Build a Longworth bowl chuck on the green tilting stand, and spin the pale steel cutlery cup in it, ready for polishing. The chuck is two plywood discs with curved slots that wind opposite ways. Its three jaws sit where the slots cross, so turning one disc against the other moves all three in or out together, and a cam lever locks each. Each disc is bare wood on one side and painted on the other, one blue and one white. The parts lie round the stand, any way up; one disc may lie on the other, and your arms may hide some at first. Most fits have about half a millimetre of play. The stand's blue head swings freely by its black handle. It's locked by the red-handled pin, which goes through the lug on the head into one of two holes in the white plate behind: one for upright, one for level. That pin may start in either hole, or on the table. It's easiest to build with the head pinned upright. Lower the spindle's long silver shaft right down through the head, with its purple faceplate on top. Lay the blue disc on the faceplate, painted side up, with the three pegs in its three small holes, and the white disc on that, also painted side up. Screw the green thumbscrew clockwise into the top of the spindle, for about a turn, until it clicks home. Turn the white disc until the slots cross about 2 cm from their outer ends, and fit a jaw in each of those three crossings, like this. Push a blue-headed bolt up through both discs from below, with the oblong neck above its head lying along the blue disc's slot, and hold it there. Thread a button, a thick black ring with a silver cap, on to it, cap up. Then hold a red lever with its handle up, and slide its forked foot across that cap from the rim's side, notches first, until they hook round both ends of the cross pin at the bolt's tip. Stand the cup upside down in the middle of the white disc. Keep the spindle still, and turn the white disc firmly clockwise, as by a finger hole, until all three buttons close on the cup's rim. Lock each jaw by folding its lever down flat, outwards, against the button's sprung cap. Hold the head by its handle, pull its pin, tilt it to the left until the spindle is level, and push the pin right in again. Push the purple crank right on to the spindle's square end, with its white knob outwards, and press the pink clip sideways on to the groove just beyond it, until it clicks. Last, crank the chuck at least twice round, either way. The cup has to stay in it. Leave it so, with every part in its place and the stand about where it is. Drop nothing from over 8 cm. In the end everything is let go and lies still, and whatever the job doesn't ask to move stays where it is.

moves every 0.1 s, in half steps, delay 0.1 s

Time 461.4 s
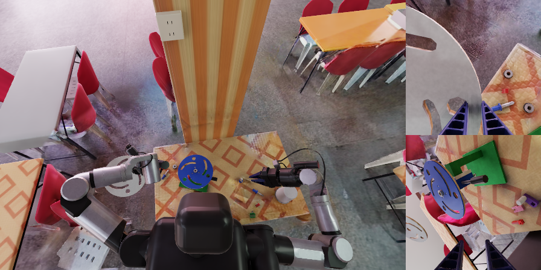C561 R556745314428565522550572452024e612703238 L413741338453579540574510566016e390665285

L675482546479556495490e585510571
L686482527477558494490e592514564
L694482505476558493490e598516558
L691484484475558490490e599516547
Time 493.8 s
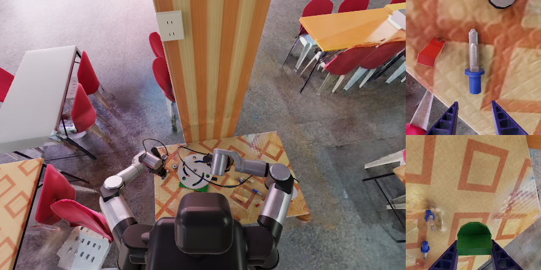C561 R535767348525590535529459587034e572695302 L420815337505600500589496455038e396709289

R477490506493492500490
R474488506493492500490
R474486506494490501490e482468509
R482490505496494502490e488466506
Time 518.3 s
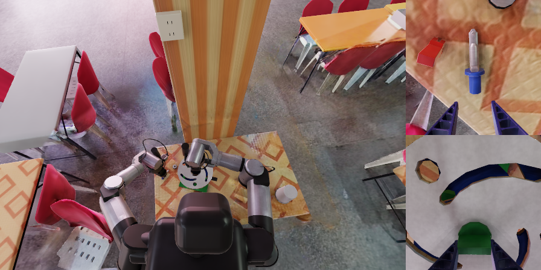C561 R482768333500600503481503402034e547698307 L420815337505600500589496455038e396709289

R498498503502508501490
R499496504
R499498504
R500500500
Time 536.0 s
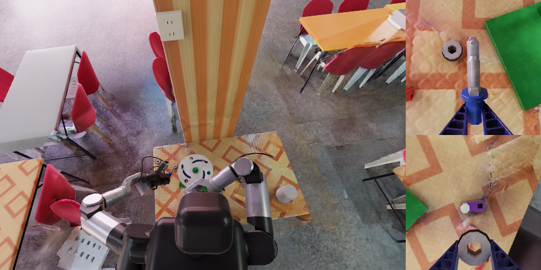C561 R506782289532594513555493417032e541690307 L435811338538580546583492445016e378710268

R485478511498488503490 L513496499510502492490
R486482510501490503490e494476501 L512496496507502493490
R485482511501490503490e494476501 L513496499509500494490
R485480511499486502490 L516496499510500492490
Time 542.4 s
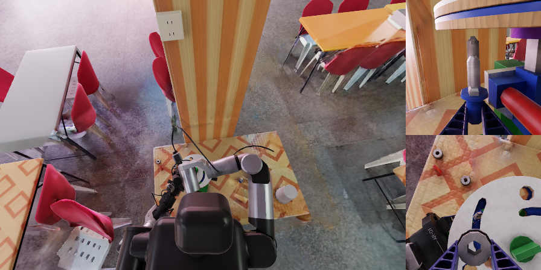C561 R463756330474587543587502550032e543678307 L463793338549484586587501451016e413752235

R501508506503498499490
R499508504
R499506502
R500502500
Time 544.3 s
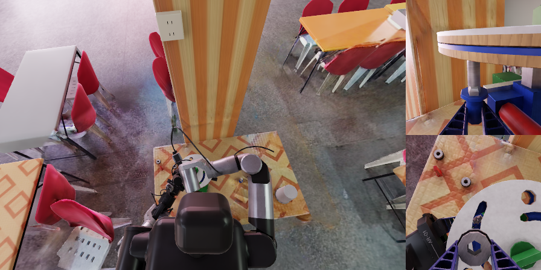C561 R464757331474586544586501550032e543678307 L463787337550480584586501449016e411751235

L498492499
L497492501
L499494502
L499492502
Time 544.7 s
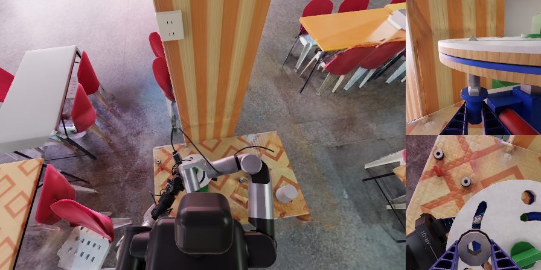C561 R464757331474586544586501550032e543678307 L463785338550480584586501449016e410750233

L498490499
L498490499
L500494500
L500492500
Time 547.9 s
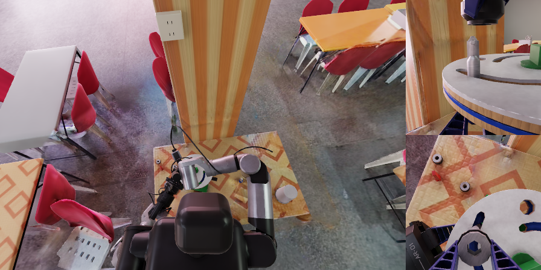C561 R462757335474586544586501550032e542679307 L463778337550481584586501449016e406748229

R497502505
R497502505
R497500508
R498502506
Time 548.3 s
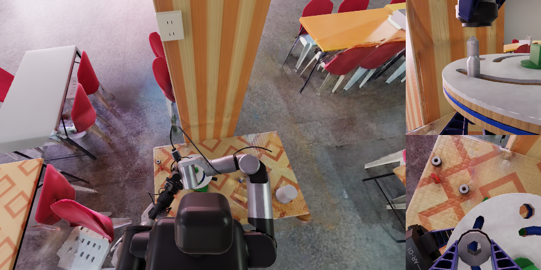C561 R462758336474585545587500550032e541679307 L463778337550481584586501449016e406748229

R498502503
hold
hold
hold
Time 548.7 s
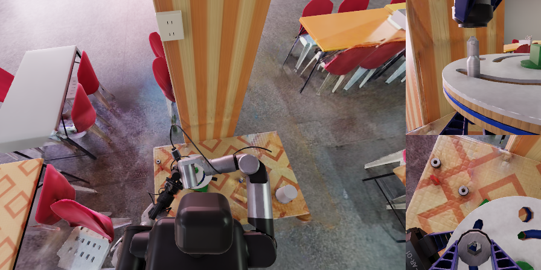C561 R462758337474585545587500550032e541679307 L463778337550481584586501449016e406748229

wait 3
R498504499497500501490
R497506501496498502490
R497506501496500502490
R502504501
R499504502
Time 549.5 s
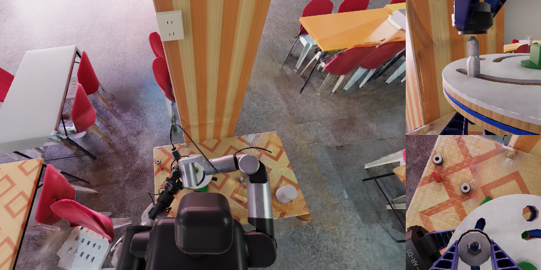C561 R461759336473586543586502550032e541680307 L463778337550481584586501449016e406748229

R499506502
R499506502
R502508501
R500504500
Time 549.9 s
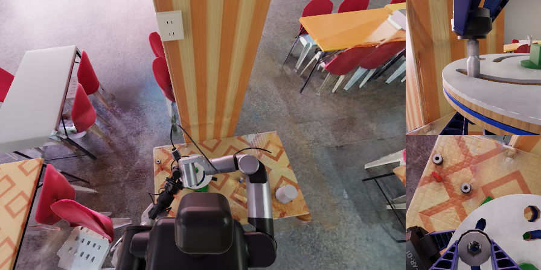C561 R461761337473586543586502551032e541681308 L463778337550481584586501449016e406748229

R500504500
R500506500
R500508500
R500508500
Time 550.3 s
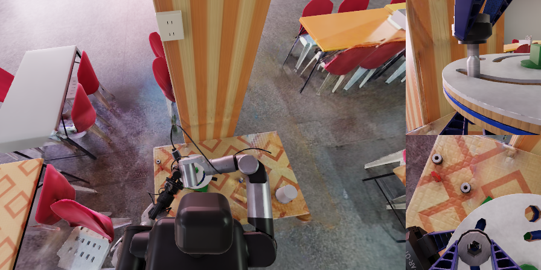C561 R461762336473586543586502550032e541682308 L463778337550481584586501449016e406748229

R499508502
R500506500
R500504500
R500506500
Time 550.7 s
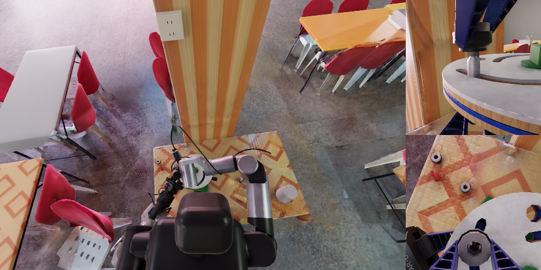C561 R461763337473586543586502550033e541682308 L463778337550481584586501449016e406748229

R500508500
R500508500
R499508502
R499504502
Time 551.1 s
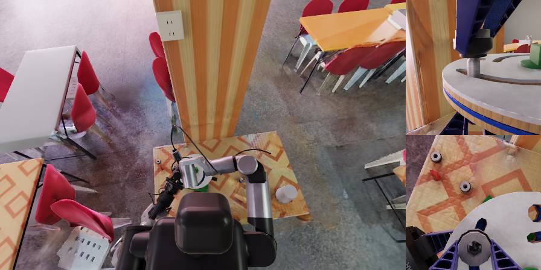C561 R461764337473586543586502551033e541683308 L463778337550481584586501449016e406748229

R500504500
R500506500
R500508500
R500508500
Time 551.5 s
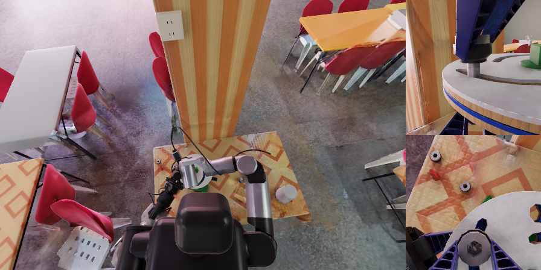C561 R461766336473586543586502551033e541684308 L463778337550481584586501449016e406748229

R500508500
R500506500
R500504500
R500506500
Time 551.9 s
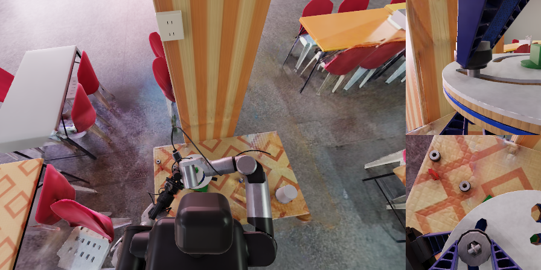C561 R461767337473586543586502550033e541685308 L463778337550481584586501449016e406748229

R500508500
R500508500
R500508500
R500506500
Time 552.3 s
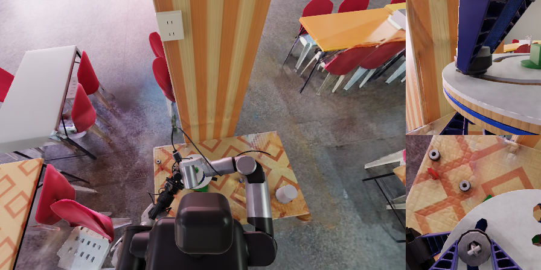C561 R461768337473586543586502551033e540685308 L463778337550481584586501449016e406748229

hold
hold
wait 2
R500500500500500500514
R500500500500500500514
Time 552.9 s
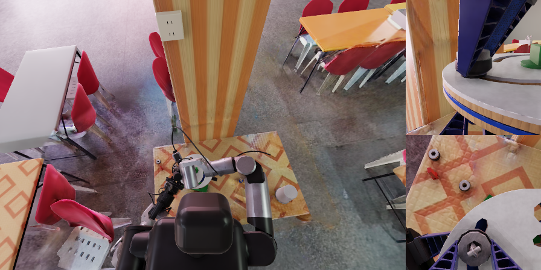C561 R461768337473586543586502550034e540686308 L463778337550481584586501449016e406748229

R500500500500500500511
hold
hold
hold
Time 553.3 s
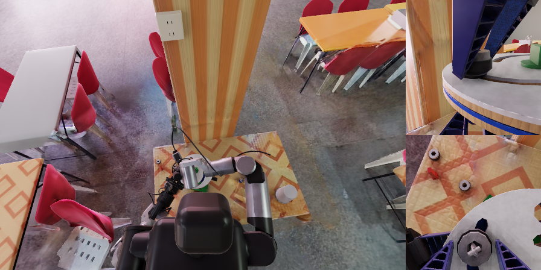C561 R461768337473586543586502550045e541684308 L463778337550481584586501449016e406748229

hold
R500466500
R502432501
R512422504501506503500
R524434500499512502500
R528460498499512502491
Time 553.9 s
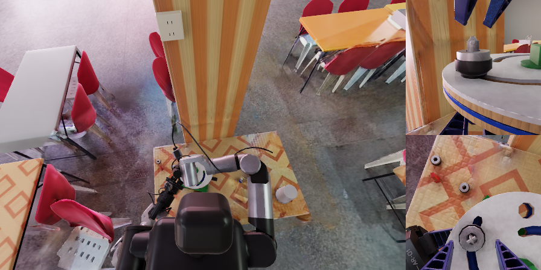C561 R465755336475587543589503545043e544679307 L463778337550481584586501449016e406748229

R524478500499510502491e522500500
R528490498497510501495e519506501
R524488497499512502500
R518490498500508500500
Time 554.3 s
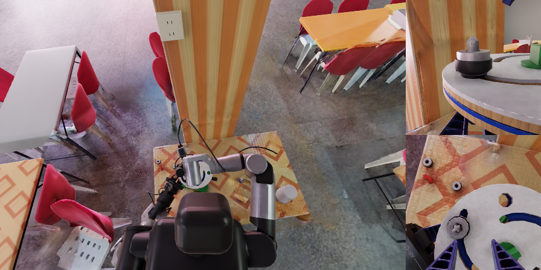C561 R470753336478587544592504538037e548678307 L463778337550481584586501449016e406748229

R518494498500508500500
R526496498497512501500
R529496496497510501500
R529496496499512502500
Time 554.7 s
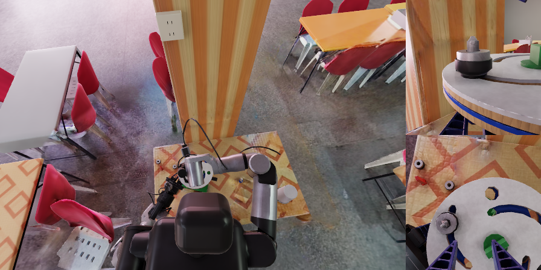C561 R475752336481588544595505532037e550677307 L463778337550481584586501449016e406748229

R528498495497512501500
R521498498498508499500
R522498496500510500500
R526500494499510502500
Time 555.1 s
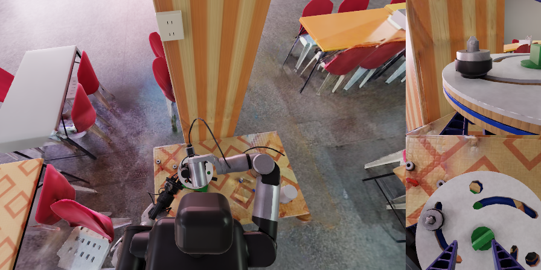C561 R480752335484588545597506523037e554676307 L463778337550481584586501449016e406748229

R529502496497510501500
R529502496498512499500
R529502493498512499500e516512499
R529502493500512500500e518514498
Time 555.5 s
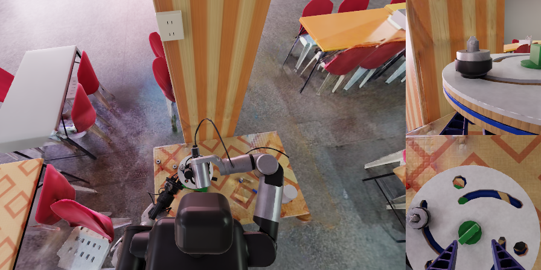C561 R486753333488589545599505515037e557677306 L463778337550481584586501449016e406748229

R518500495499508502500
R518500495499506502500
R525502495500510500500
R529506493498510499500
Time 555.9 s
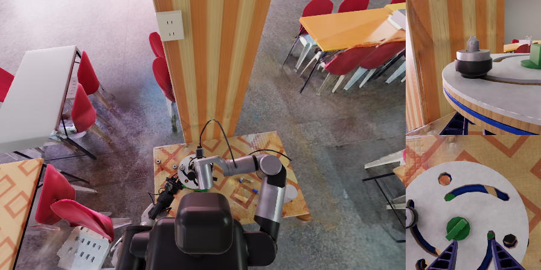C561 R491754332491589545600507507037e561678306 L463778337550481584586501449016e406748229

R527506492498510499500
R530506492498512499500
R529506493498510499500
R525506495498508499500
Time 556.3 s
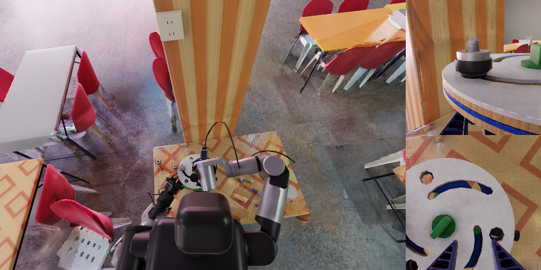C561 R496755331494589544600506500037e563679305 L463778337550481584586501449016e406748229

R526506494500510500500
R527506492500510500500
R528508491498510499500
R528508491498510499500
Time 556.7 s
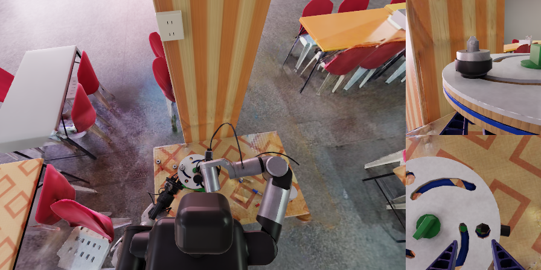C561 R501756329497590544600507493037e567679304 L463778337550481584586501449016e406748229

R530508492498510499500
R529508493500510500500
R527508492500510500500e518514495
R518506495498506499500e509514497
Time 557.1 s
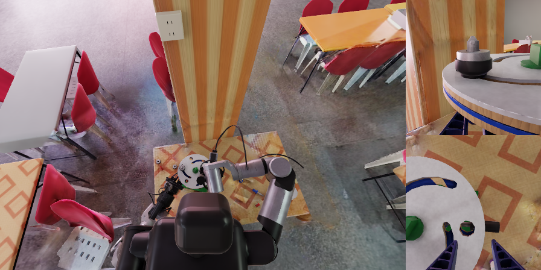C561 R507758328501590543599506485037e570680303 L463778337550481584586501449016e406748229

R515504496500506500500
R522506493500508500500
R527508489498510499500
R528510491499510497500
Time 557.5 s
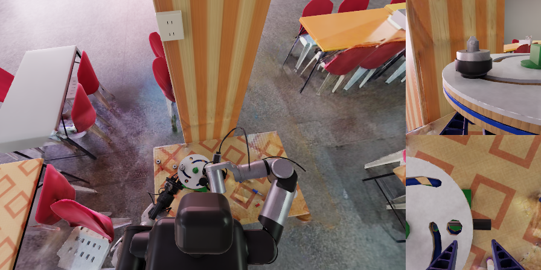C561 R511759326503590543598506480037e572682302 L463778337550481584586501449016e406748229

R526510491501510498500
R527510489500510500500
R528510491498510499500
R519506494498506499500
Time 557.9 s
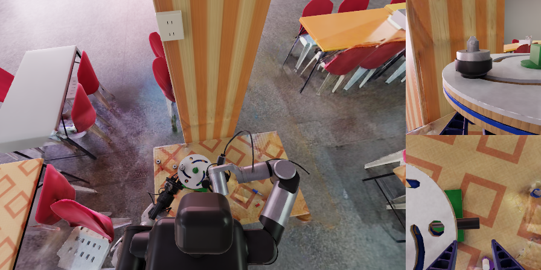C561 R516762324507590542596505472037e575683301 L463778337550481584586501449016e406748229

R516506494500506500500
R523510492500508500500
R527512489499508497500
R527512489499510497500
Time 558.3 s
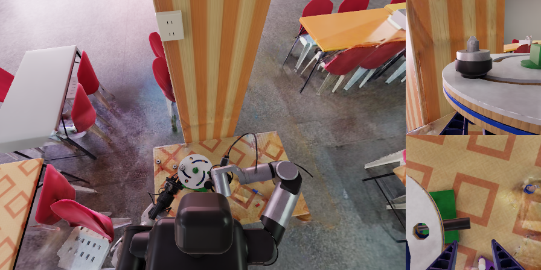C561 R520764323509591541594505467037e577684300 L463778337550481584586501449016e406748229

R527512489500510500500
R527512489500508500500
R525510488499508497500e512494494
R517506493499506497500e504490498
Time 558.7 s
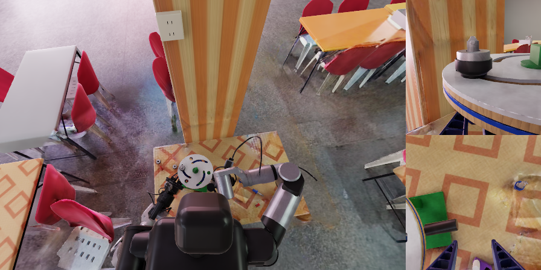C561 R526766320513591540592504460037e580684299 L463778337550481584586501449016e406748229

R516506494500506500500
R521510490500508500500
R525514488498508499500
R525514488498508499500
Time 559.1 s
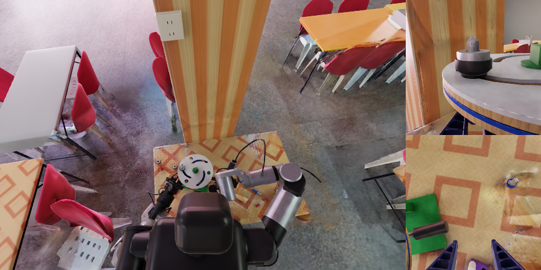C561 R530769318516591539589504455037e582684297 L463778337550481584586501449016e406748229

R525512488501508498500
R524512487501508498500
R525514488498510499500
R517508493498506499500
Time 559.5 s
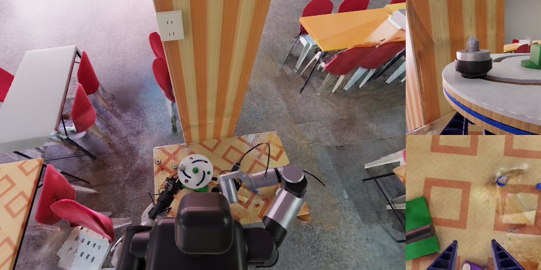C561 R534771316518591538587503450037e584686296 L463778337550481584586501449016e406748229

R517508493501506498500
R521512490501508498500
R525514485499508497500
R524514487501508498500e509496494
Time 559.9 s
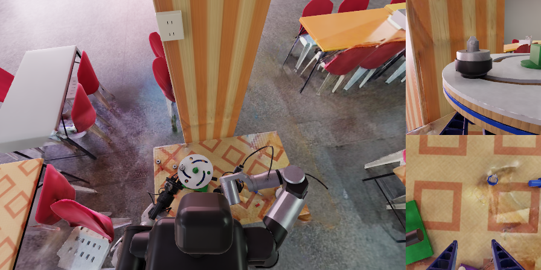C561 R537773314521590537584503446037e586686295 L463778337550481584586501449016e406748229

R524514487500508500500e510494492
R525512488498508499500
R524512490499508497500
R515510493
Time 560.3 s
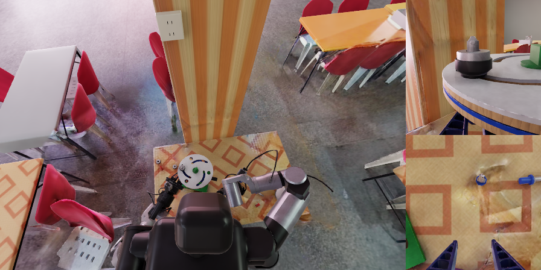C561 R542776312524590536581502441037e588687293 L463778337550481584586501449016e406748229

R516510491500504500500
R520512489500508500500
R523516484499508497500
R522514486501508498500
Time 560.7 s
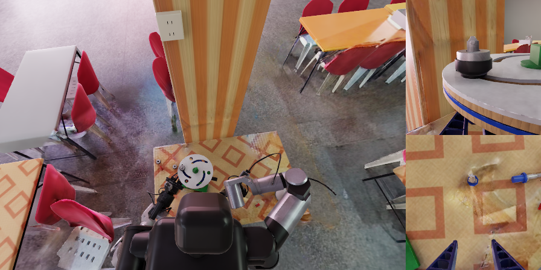C561 R546779310526590535578502437037e589688292 L463778337550481584586501449016e406748229

R524514487500508500500
R524514487499508497500
R522516486499508497500
R514510490
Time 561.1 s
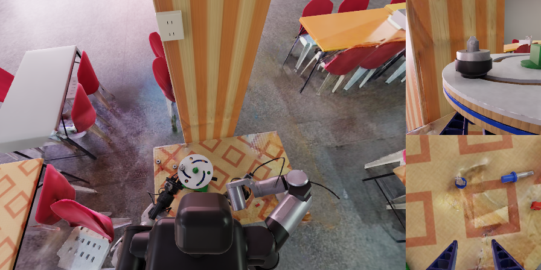C561 R550782307529590533574501433037e591690290 L463778337550481584586501449016e406748229

R516510491500504500500
R518514491500506500500
R523516484499508497500
R522516486501508498500
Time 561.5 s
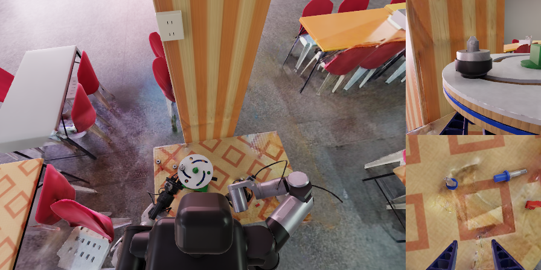C561 R553785305530590532571501430037e593691289 L463778337550481584586501449016e406748229

R522516486501508498500
R522516486499508497500
R522516486498508499500
R516510491
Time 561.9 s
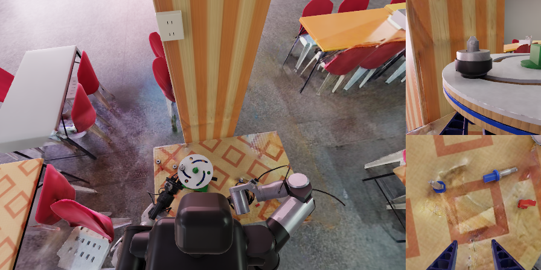C561 R557788302533589531567501426037e594693287 L463778337550481584586501449016e406748229

R516510491501504498500
R518514491501506498500
R522518486499508497500
R521516488501508498500
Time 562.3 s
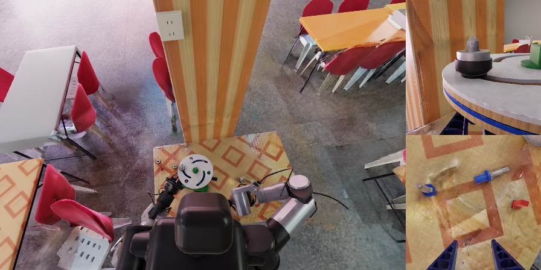C561 R561791300535589530564500423037e596695285 L463778337550481584586501449016e406748229

R522518486501508498500
R522518486501508498500
R522518486499506497500
R516510491
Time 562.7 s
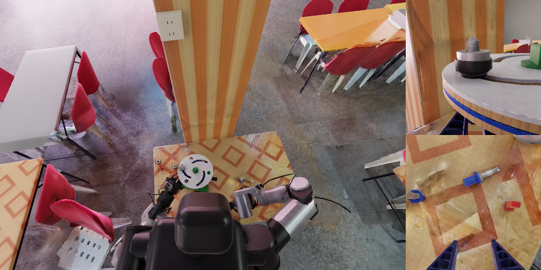C561 R565795297537588528560500420037e597697283 L463778337550481584586501449016e406748229

R515510493500506500500
R516516491503508499500e511516481
R521520488501506498500e512522479
R519518486499506497500
